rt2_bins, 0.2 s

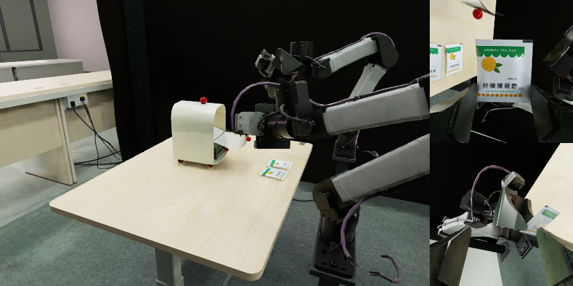R 226 -7 290, 35 94 -2, 45 -19 -87, 86. L 200 86 177, 60 -75 -29, 11 -28 95, 68. Camera 23 883 419, 40 -85 -34, -91 -42 0

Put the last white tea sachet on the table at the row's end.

0 147 130 139 97 88 144 19 124 137 111 174 129 128 75
